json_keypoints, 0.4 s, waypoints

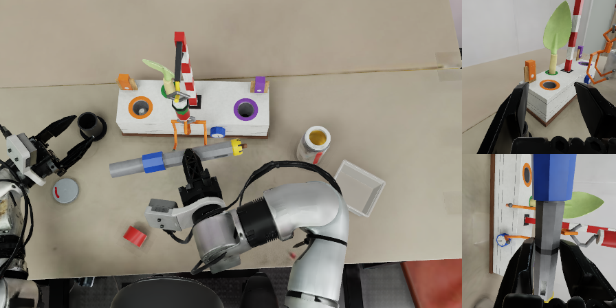R 298 18 169, 88 32 -34, 33 7 94, 24. L 358 217 139, 68 -74 3, -74 -67 3, 49. Camera 79 -54 924, 29 0 -96, 1 -100 0
{"right": {"points": [192.2, -21.1, 209.2, 290.9, 16.1, 147.9, 305.7, 19.3, 189.7]}, "left": {"points": [277.0, 305.9, 134.7, 332.5, 194.1, 139.7, 383.6, 240.9, 137.6]}}

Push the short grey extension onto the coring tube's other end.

{"right": {"points": [199.1, -12.1, 193.3, 303.6, 21.7, 143.7, 310.2, 23.0, 162.6]}, "left": {"points": [275.4, 308.8, 135.2, 332.1, 197.6, 140.1, 382.7, 244.9, 137.9]}}
